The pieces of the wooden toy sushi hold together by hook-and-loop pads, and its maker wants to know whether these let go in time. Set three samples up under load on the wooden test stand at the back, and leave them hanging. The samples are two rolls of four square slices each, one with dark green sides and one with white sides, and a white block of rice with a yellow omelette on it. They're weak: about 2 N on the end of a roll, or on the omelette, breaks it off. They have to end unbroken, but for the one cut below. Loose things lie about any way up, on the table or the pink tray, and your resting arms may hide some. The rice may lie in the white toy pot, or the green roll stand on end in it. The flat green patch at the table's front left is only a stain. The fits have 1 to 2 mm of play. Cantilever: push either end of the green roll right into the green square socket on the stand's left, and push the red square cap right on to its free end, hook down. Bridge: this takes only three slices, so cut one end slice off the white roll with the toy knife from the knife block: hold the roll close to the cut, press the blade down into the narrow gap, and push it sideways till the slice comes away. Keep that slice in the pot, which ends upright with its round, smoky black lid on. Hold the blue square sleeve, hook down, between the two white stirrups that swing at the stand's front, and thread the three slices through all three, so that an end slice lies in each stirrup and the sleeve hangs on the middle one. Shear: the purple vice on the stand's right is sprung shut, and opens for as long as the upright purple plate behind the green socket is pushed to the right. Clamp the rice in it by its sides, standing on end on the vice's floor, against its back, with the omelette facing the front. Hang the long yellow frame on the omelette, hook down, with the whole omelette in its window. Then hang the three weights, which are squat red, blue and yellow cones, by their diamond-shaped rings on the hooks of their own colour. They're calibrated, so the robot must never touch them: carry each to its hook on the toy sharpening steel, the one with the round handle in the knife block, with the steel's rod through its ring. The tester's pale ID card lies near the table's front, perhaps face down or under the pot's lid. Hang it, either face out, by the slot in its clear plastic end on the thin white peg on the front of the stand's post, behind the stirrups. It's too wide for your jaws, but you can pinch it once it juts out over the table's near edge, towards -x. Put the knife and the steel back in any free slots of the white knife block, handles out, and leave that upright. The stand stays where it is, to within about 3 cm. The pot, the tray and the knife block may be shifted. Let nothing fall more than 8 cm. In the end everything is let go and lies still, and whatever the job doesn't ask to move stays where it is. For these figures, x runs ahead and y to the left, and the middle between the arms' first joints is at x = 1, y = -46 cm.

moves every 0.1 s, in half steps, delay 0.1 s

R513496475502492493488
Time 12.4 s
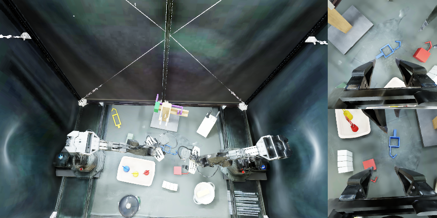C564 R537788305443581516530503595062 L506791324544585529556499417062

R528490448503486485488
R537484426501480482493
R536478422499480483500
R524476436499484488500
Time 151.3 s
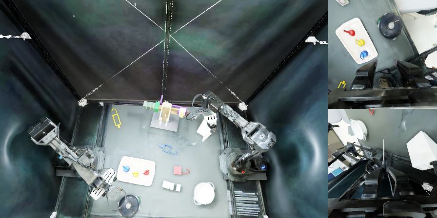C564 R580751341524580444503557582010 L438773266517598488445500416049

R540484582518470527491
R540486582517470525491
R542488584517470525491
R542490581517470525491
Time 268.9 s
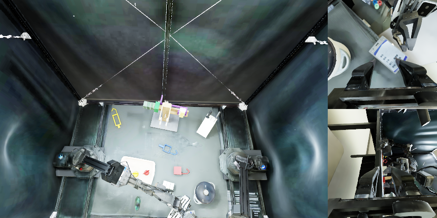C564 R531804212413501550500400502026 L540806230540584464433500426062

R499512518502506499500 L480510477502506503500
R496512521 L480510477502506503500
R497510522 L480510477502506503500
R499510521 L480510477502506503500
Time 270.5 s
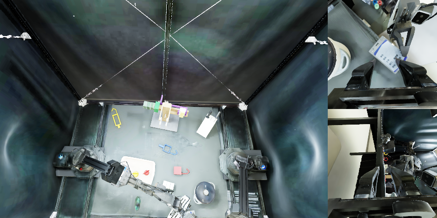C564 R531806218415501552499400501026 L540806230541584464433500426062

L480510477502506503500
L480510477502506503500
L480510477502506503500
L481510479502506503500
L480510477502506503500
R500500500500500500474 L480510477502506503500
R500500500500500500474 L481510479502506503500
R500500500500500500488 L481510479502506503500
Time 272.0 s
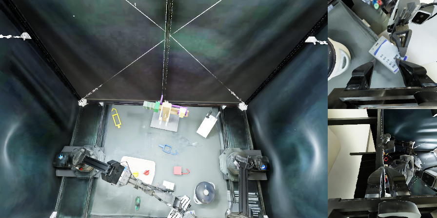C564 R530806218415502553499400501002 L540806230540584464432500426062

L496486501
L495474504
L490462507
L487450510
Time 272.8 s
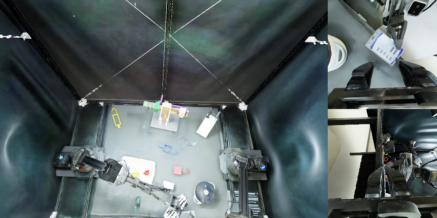C564 R530806218415501553499400501002 L534805232534587465430499429062

L496432518497498492500
L497432515496498491500
L501436514496498491500
L503438510494498492500
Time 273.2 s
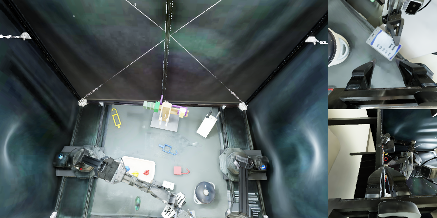C564 R530806218415501553499400501002 L531802234534587465430499429062

L503440510494498492500
L504442512496496491500
L504440512496496491500
L503442510497498492500
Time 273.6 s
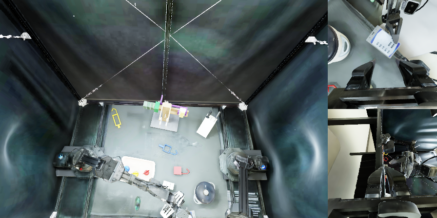C564 R530806218415501553499400501002 L529800236534587465430499429062

L507444510496498491500
L509450508497498492500
L512452506497498492500
L514452505497498492500
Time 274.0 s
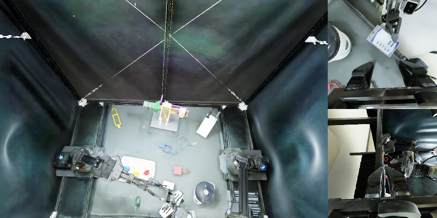C564 R530806218415501553499400501002 L528799237534587465430499429062

L512452503496498491500
L512452503496498491500
L512450503496498491500
L512450503496498491500
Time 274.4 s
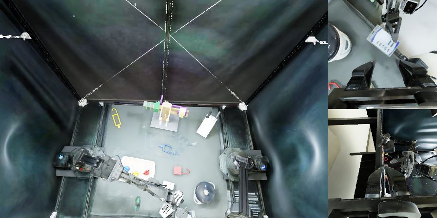C564 R530806218415501553499400501002 L528799237534587465430499429062

L512450503496498491500
L512452503497498492500
L512450503497498492500
L514452505497496492500
L515450503496496491500
L500500500500500500500
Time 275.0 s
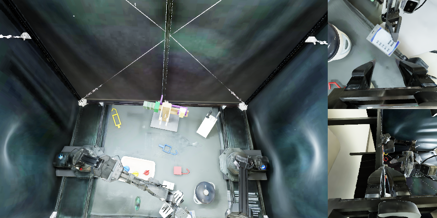C564 R530806218415501553499400501002 L528799237534587465430499429062

hold
L502496499
L504484499
L504480499
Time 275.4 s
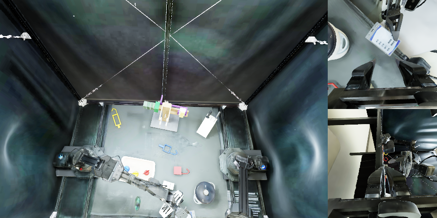C564 R530806218415501553499400501002 L527801237533588466430499429062

L504480499
L506480498
L506480498
L506478498
L506478498
L506478498
L506478498
L504480499
L504480499
L504480499
L504486499
L502496499499500498500
L500502500
hold
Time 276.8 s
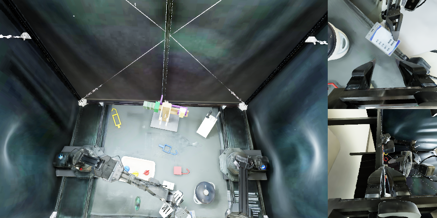C564 R530806218415501553499400501002 L527801237533588465430499429062

hold
hold
hold
hold
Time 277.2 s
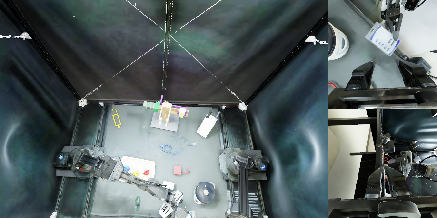C564 R530806218415501553499400501002 L527802237533588465430499429062

hold
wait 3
L494484505
L486468508
R498488501 L481456512
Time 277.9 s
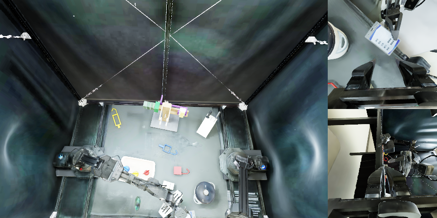C564 R530806218415501553499400501002 L526801237533588465430498429062

R497478500 L480454513
R496470501 L477456515
R494464499 L475454517
R494464499 L473452521
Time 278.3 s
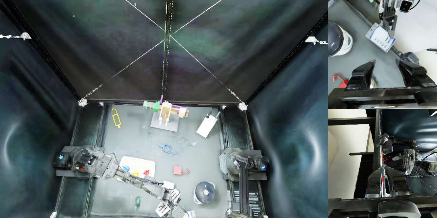C564 R530803218415502553499400502002 L523792239534587465429499429062

R494462499 L473454523
R496468498 L477460523
R496476498 L481472517
R496482498 L485482514
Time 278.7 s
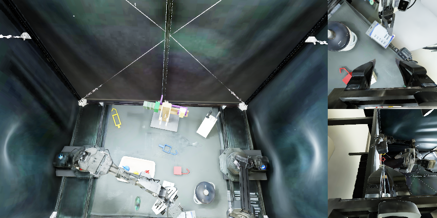C564 R529798218415502553499400502002 L518784242534587464429499429062

R497486500 L489488511
R497486500 L492492509
R498490497 L493494510
R498492497 L493494510
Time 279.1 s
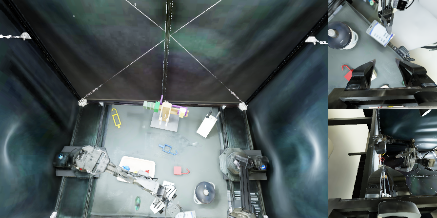C564 R529796218415502553499400502002 L516780243534587464429499430062

R499494498 L490494510
R499494498 L493494508
R499494498 L498500507
R499494498 L499504506
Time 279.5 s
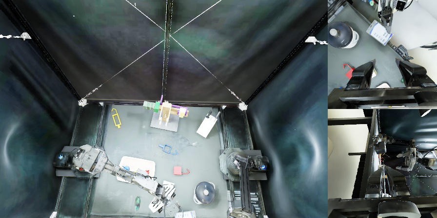C564 R529796218415502553499400502002 L515778244534587464429499430062

R499494498 L500506507
R499494498 L501506504
R499494498 L501508504
R499494498 L501506504
L501506504
L501506504
L501506504
L501506504
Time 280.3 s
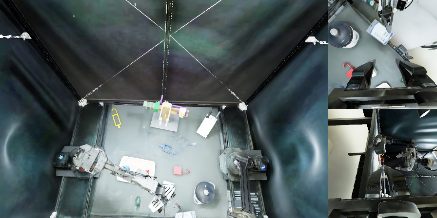C564 R529795218415502553499400502002 L515778244534587465429499430062

L500506503
L501506502
L500506500
L500506500
R484500509496494501499 L489502529510494503483
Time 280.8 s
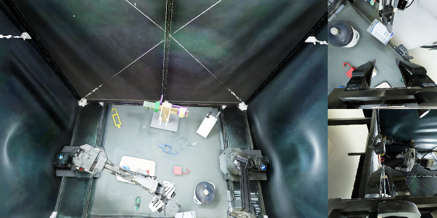C564 R529795218415501553499400501002 L515778245534587465430499429062

R472498519491488502499 L481498557515490503483
R472498519491490502499 L480494556514490502490
R475496517490490500499 L480494563514488499500
R479498511487490500499 L475496569517488499500
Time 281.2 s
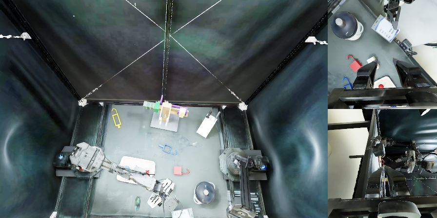C564 R525795221412503548500400505002 L512778253534590473434503425045

R479498509486490498499 L475494572519488498500
R480496510486490495499 L473494576519486498500
R482496509485492494499 L471496580522486499500
R482494509485492494499 L471496580522486499500
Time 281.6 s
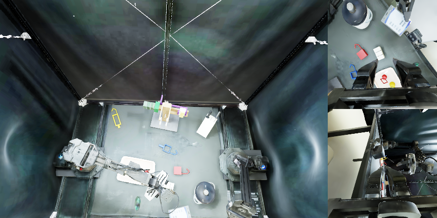C564 R522793222410508543497401512002 L508776265537592485440512421045

R483494511484494492499 L469498582522486499500
R483492511486494491499 L469500582522484499500
R484492512486494491499 L469500582521484501500
R483490518486496488499 L469504582523486500500
